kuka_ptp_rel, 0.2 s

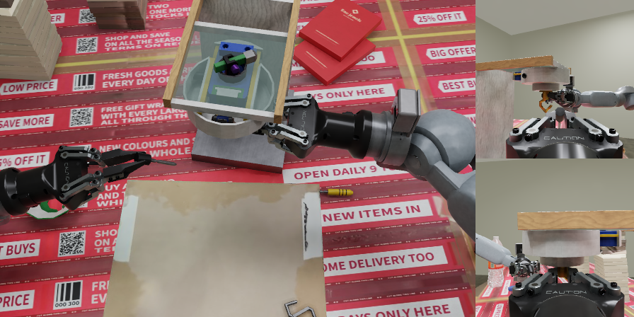R joints -14 42 -19 87 64 1 -49, 551 -14 244, 25 97 6, 97 -25 0, 15. L joints -19 -33 76 -74 -102 -31 73, 509 121 217, 8 -98 17, -100 -8 -1, 14. Camera 126 24 840, 51 -6 -86, -11 -99 0

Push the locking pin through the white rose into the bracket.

R: PTP_REL {A1 0.95, A2 0.94, A3 -0.14, A4 -2.07, A5 -0.15, A6 -0.07, A7 -1.07}
R: GRIP(0.0)
L: GRIP(0.0)
